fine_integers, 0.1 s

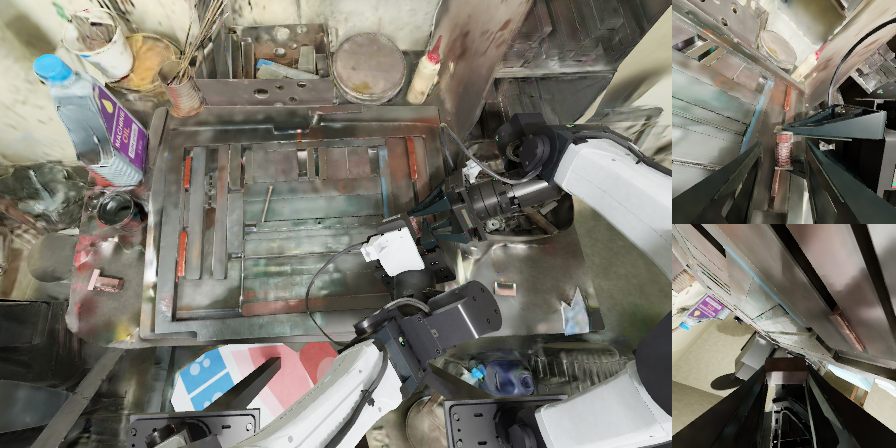R 331 -124 90, -13 81 -57, -67 -50 -55, 41. L 314 -105 98, 88 -15 -44, 14 -82 56, 45. Camera 194 29 605, 26 -2 -97, -4 -100 1
33084,-12388,9043,-21085,7421,5593,4078,31413,-10527,9763,22835,5816,13370,4530

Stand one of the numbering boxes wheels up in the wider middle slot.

33084,-12387,9040,-21083,7427,5597,0,31381,-10616,9794,22894,5640,13347,4416
